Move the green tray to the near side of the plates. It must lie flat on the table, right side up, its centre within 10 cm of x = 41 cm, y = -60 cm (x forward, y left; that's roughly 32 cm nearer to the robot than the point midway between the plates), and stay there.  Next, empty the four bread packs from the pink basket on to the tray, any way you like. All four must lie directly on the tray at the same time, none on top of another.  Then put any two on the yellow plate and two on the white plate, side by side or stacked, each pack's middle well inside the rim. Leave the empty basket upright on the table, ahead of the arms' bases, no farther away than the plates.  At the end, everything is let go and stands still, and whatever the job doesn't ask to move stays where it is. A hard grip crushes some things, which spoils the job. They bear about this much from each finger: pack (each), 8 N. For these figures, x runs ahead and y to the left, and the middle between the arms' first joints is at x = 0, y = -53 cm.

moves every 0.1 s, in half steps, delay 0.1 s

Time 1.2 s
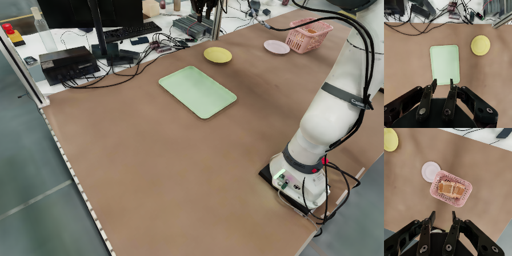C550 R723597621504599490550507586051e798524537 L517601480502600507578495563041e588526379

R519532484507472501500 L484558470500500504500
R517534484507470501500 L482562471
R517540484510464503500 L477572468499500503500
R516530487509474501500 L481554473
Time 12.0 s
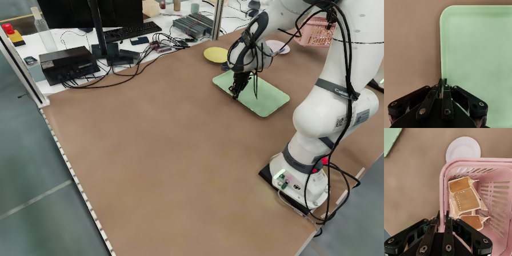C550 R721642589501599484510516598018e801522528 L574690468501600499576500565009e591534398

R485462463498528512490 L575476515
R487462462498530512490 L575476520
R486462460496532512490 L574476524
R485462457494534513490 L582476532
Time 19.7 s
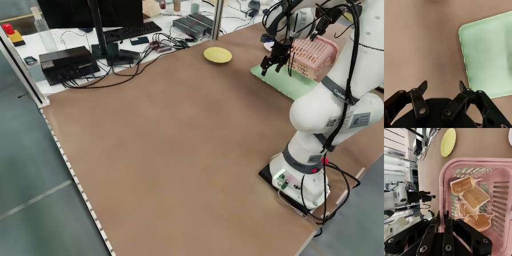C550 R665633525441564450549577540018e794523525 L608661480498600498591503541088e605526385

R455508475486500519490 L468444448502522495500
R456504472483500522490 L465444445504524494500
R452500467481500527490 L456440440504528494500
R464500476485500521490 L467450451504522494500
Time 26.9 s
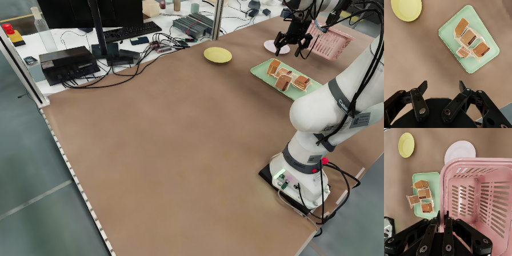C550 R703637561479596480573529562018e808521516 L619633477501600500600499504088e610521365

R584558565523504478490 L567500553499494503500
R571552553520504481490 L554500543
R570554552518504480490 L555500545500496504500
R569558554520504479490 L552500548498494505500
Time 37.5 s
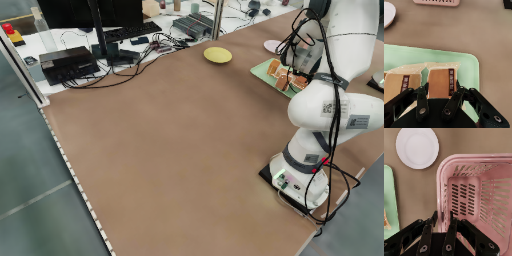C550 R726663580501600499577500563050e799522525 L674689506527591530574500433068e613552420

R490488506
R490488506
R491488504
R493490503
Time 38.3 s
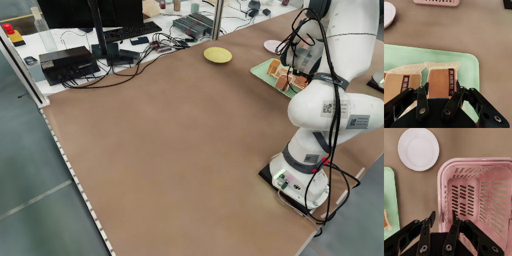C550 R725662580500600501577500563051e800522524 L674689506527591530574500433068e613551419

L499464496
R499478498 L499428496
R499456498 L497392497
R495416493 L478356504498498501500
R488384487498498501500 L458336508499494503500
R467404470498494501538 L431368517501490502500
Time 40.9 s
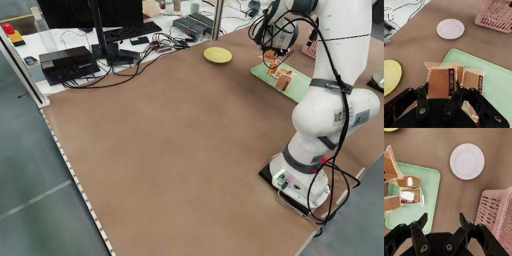C550 R683653551500600503562497578088e785526532 L622665535515588545593503463068e593546413

R421540454491492499500 L436492560507486491500
R415540450493490499500 L425490567508484493500
R429538457493492499500 L439490557506488493500
R427540454492492497500 L436490560506486493500
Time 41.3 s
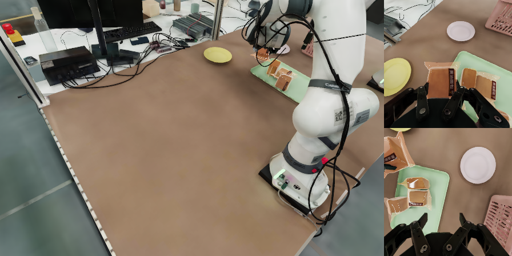C550 R673656544499600503559499581088e778530536 L611665541513587548595503469068e590548415

R427542454494492496500 L434490561506486493500
R420542452494490496500 L425490565508484493500
R434538460494492496500 L440490554506488493500
R435540461494492496500 L436494556506488493500
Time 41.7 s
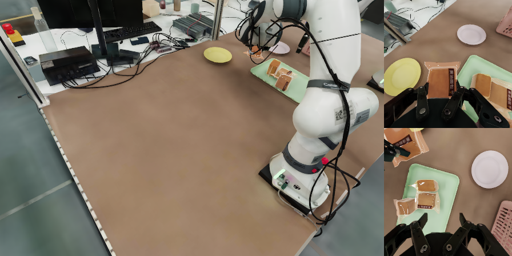C550 R664658537498600502555499583088e771534539 L602666547511586551597502476068e587552417

R436542465496494495500 L433498559506486493500
R431544463496492495500 L423498565506486493500
R444540469496494495500 L436498556504488494500
R453538474496494495500 L434502557504490494500
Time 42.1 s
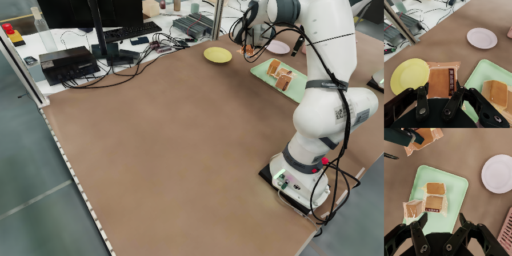C550 R655660532498600501552500585088e764539541 L592666553508584553598502482068e584556419

R460538481496496495500 L431506558502490495500
R464534484498496494500 L421508562502490495500
R471532488498498494500 L435504554502492495500
R479530491498498494500 L433508557502492495500
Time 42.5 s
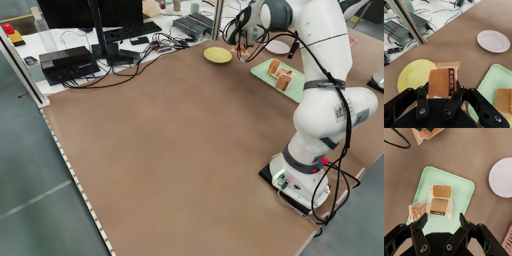C550 R651662529498600501550500586088e760542541 L582669559505584554599502487068e582562422

R487528494 L431510558504492494500
R493526499 L422512564504492494500
R496526501 L435508554504494494500
R496526501 L435508554504494494500
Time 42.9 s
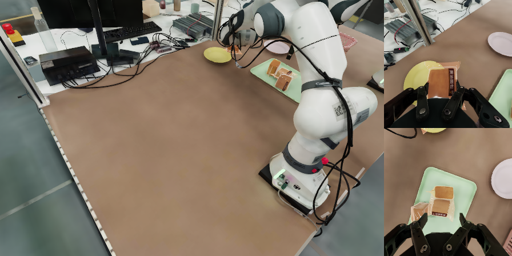C550 R650662529499600501550500586088e758544542 L572672565503583555600502491068e579569425

R496524500 L441506552504494494500
R495518498 L445502550502494495500
R497508497 L450500546502494495500
R497500499 L456498541502496495500
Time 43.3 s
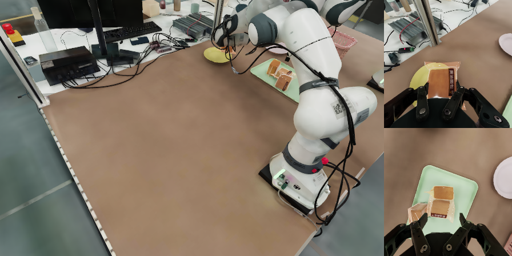C550 R649666529500600500551500586088e756545542 L564674570502583556600502494068e577576427

R501494502 L468494534504496494500
R503494501 L473494530504498494500
R503494503 L478492526502498495500
R504496500 L479492523
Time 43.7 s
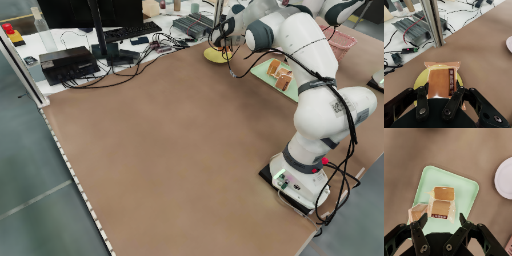C550 R649666529500600500551500586088e756546542 L560676573501582557600502496068e576581429

R505496502 L479490523
R505496502 L480490525502498495500
R505496502 L480492525502498495500
R504496500 L486492523502498495500
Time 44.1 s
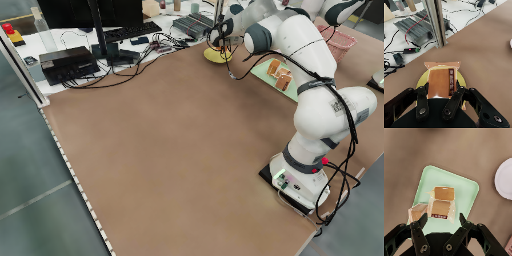C550 R649666529500600500550500587088e756546542 L558676574500582557600502497068e576584429

R504496500 L490490519502500495500
R504496500 L496488517502500495500
R504496500 L499486513502500495500
R504498500 L499486513502500495500
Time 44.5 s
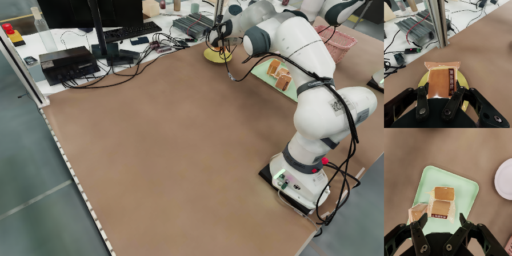C550 R649665529500600500550500587088e756546542 L557677575500582557600502497068e576585430

R506500500 L499486513502500495500
R506502500 L498488512
R506502500 L499494507
R504502500 L500498504
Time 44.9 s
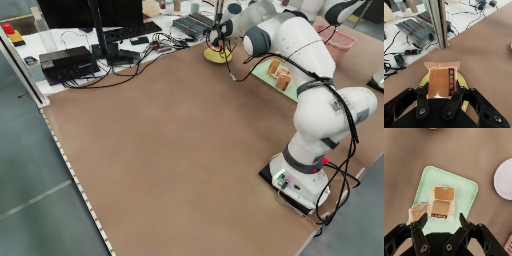C550 R649665529500600500550500587088e756546542 L556675576501582557600501497068e576586430

hold
hold
hold
hold
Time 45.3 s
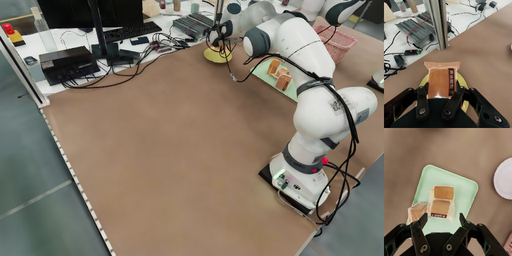C550 R649665529501600500550499587088e756546542 L556675576501582558600500497068e576587430

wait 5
R483508505
R467518513498504501500
R443530525
R420542532498506501500
R416562527 L496512512504500499500
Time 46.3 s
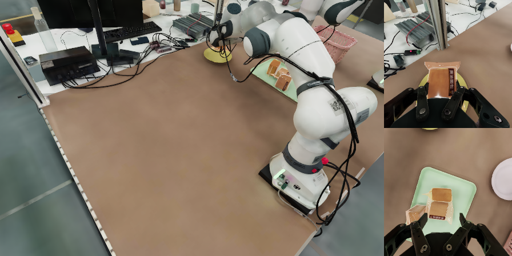C550 R647666533500600500552500586088e755548543 L557675577501582558600500497068e576587430

R419578519 L493524526508500499500
R441590509 L491540536513500499500
R456594503 L489554541514500498500
R467580498 L491556536513500499500
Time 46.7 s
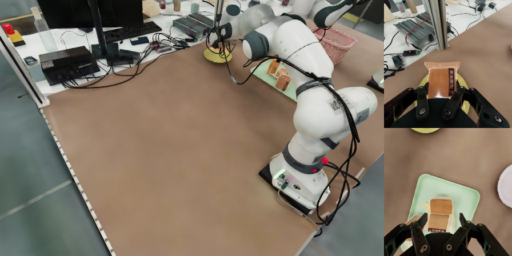C550 R641675535500600499553501585088e749555545 L556678579502581559600500497068e577592431

R470564499 L493550531511498500500
R471550499 L496536523509498501500
R474540500 L499524520509498501500
R477532501 L503510518507500501500
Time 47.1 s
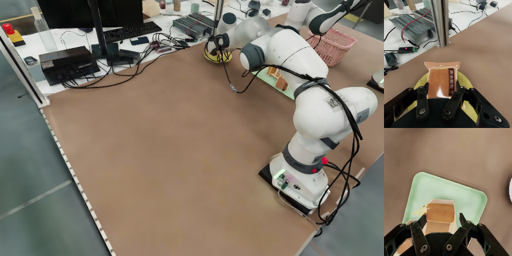C550 R640682535500600498552501585088e746559545 L555686580503580561600499497068e577601432

R477528501 L504502516507500501500
R477522501 L503498514505500502500
R476520499 L504498511
R476520499504502500483 L506500510505500502520
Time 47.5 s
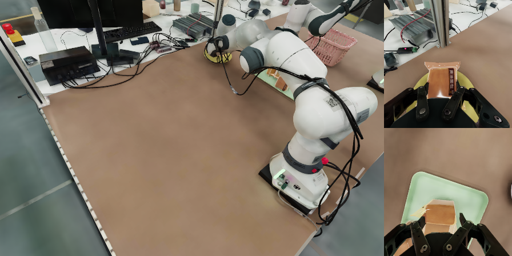C550 R640682535500600498552501585088e745560545 L554686581503579561600499497068e577603432

R476520499504502500483 L506500510505500502520
R478518498503502501484 L506502509505498502520
R483512500 L502504506503498501508
R490508502 L499504503
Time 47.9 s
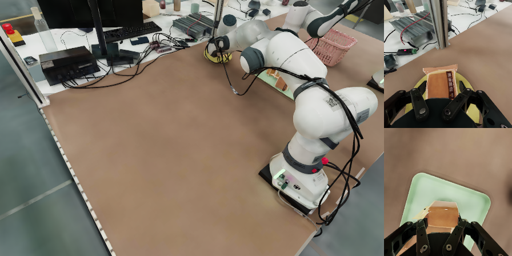C550 R637684535500600500552501586072e744562545 L556686582503578563600499496088e578604432

R497504503 L496502500
L496500500
R505500502 L497498499
R505498502
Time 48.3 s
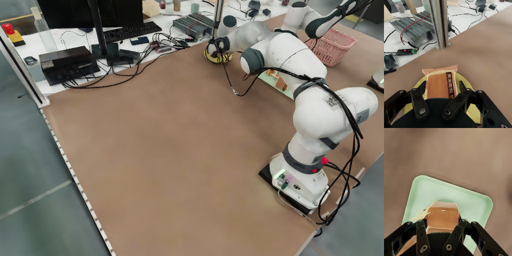C550 R636685535499600499553501585072e743563545 L555686582502578563600500497088e578605432

R506498500
R504498500
R504496500
R504496500
R503478501 L500474494
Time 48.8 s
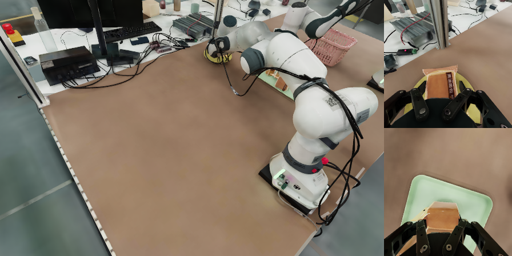C550 R637686535500600500553500585072e743563545 L555687583502578563600500497088e578604432

R502460499 L499448492
R502422499 L502414484
R504386499 L508388471496504500500
R509370507 L532404451492508501500
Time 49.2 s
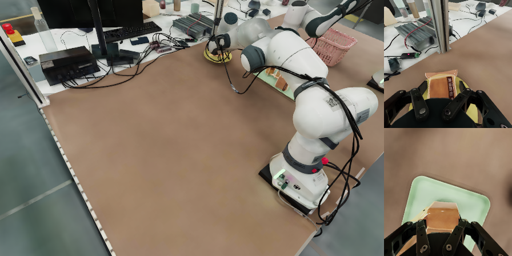C550 R636681536500600501553499585072e744561544 L555678584501576565600500498088e578598432

R516368517 L552430432488514503500
R523378525 L572460417484516502500
R532416543491498499500 L585486412484518502500
R541450559491496499500 L591498410484520502500
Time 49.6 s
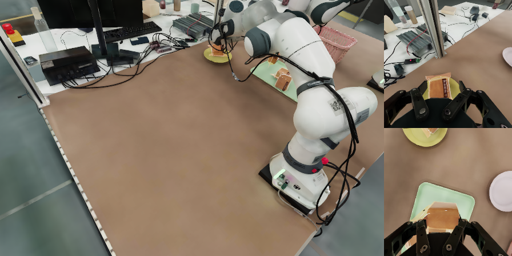C550 R636664542500600505554496584072e749555544 L563668579504578562600501493088e578584430

R547476569489494500500 L593502409484520504500
R545488549488494498500 L573502423486518503500
R546490550489494500500 L573498425487518505500
R542486550490494502500 L576496426488520507500
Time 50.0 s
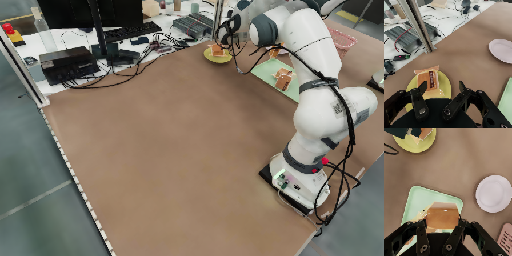C550 R640663555501600504554496584072e752553548 L574669571508582557599500486088e579574427

R545484557490494502500 L585496423488524507500
R538482545491494504500 L572496432490522508500
R538484552491494504500 L576494431489522511500
R539484555491494506500 L577494428489524511500
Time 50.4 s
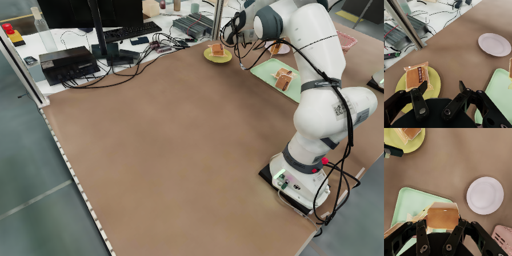C550 R644663565502600504554495584072e754552552 L584669565511584553598500480088e581568425

R541486563491494506500 L586496424489526511500
R535484550491496506500 L572496432491522510500
R537486554491496506500 L573496430489522511500
R536488557491496506500 L574494427489524511500
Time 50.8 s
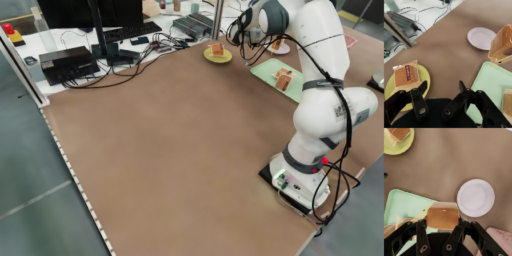C550 R648664577503600504553496584072e757552555 L595669559513586549596501473088e583563423

R539490564491494506500 L583494421487526512500
R533490549491494506500 L569494429489524511500
R532496552492494507500 L570496427487524512500
R530504553492494507500 L573496423487524512500
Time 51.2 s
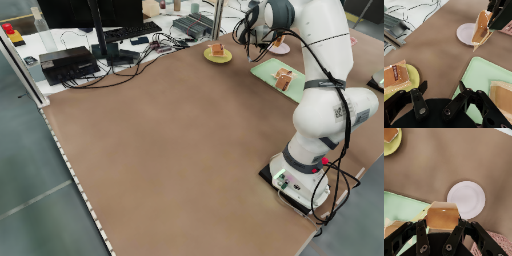C550 R653664589503600504553495585072e759552559 L607669552516588545594501465088e587558421

R531510561492494507500 L579498419486526512500
R525510546492496507500 L565496426487524512500
R523516547490496508500 L567496426487524512500
R519524546490496508500 L568496423487524512500
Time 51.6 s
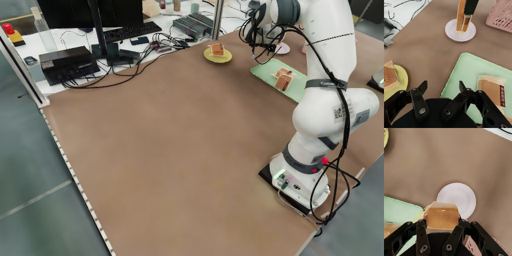C550 R657666599503600504553495585072e761552562 L616669547518590541591500459088e589555420

R519530553490496508500 L577496417486526512500
R512524540490496508500 L563496427487524512500
R506520532490496508500 L564494424488524513500
R498512522490496508500 L564494424488526513500
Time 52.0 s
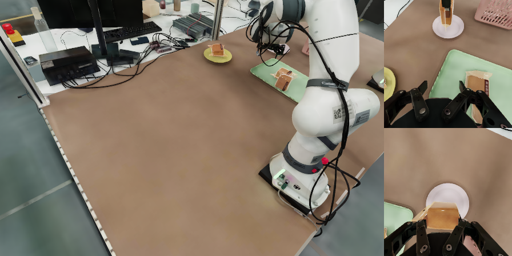C550 R662671607503600504553495585072e761554564 L627670540520591535588499453088e592553419

R494508522492496507500 L573496419486528514500
R489504515492496507500 L559496427488524513500
R486500508493496509500 L556494430490524513500
R486498502493494509500 L549494433490522513500
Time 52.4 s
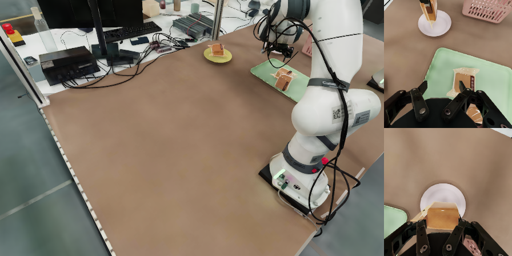C550 R663673610504600504553495585072e762555566 L638670534521593530584499446088e595551418

R486496497493494509500 L545496435490522513500
R486494497492496507500 L540496439492520512500
R486494497492496507500 L531494444494520511500
R488496496492496507500 L519494451494516513500
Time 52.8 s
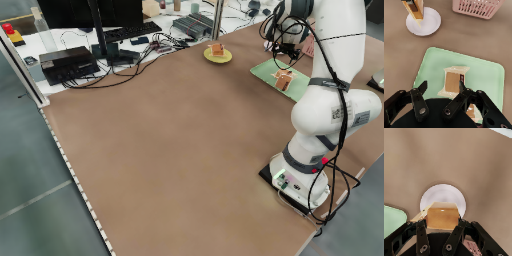C550 R662672610502600503552497586072e762555566 L645670529521594526581497442088e597549417

R493498499494498507500 L512494454494516513500
R495500498 L511494457496514512500
R499500496 L510494460496514510500
R500500494 L511494457496514510500
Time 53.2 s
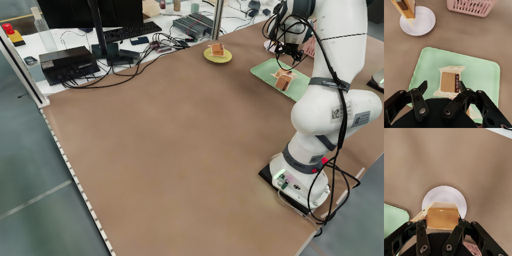C550 R661672611499600500551500586072e762555567 L648670527521595524580498440088e599549417

R500500494 L511494457496514510500
R500500494 L511494459496514510500
R500500496 L508494460496514510500
L503494464496512512500
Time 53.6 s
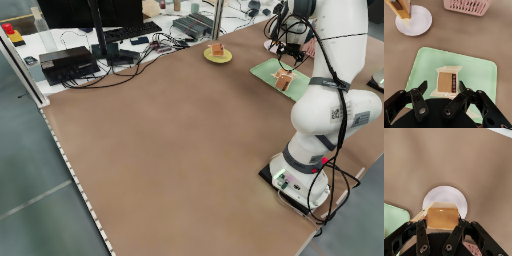C550 R661672610499600500551500586072e762555567 L651670526521595523579497439088e599549417

L497492467498512512500
L494492468498510512500
L492492469497510510500
L492494469497510510500
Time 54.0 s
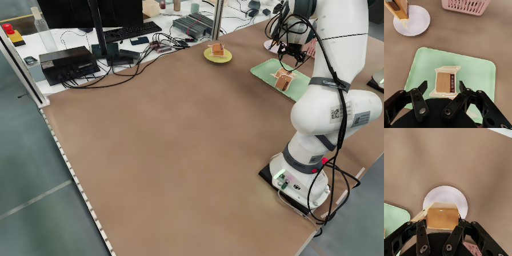C550 R661672610499600500551501586072e762555567 L651670525521595522578498438088e600548416

L493494473499508509500
L494494481498506505500
L496496489
L497498497
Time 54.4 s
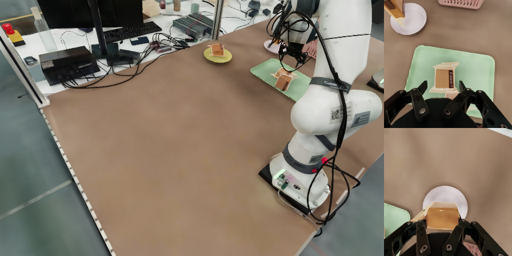C550 R661672610499600500551501586072e762555567 L650669521518596520576500435088e600546415

L497500503
L500504504
L502504506
L504504505
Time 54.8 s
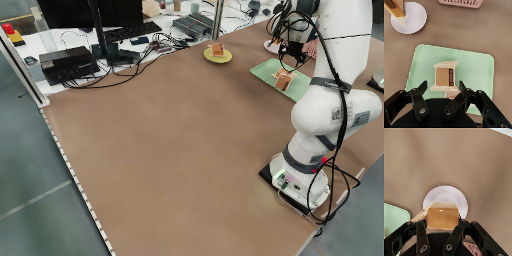C550 R661672610499600500551501586072e762555567 L649669521517596520576500435088e599546414

L506504504
L506504504
L504504505
L504506505
L502506506
L502504506
L502502506
L503500507
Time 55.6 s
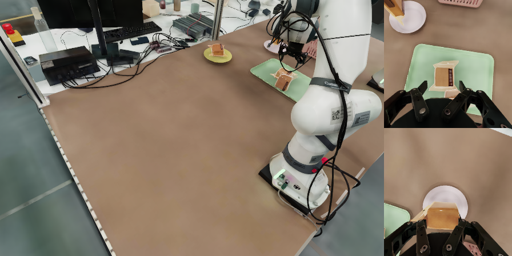C550 R661672610499600500551501586072e762555567 L650670521518596520576499435088e599546414

L503498507
L502498506
hold
hold
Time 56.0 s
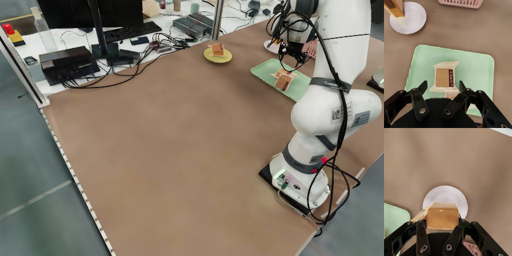C550 R661672610499600500551501586072e762555567 L650669522518596520576499435088e599547415

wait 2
L503520503
L507538508
L509562511
L510578515
R491514506 L509582516
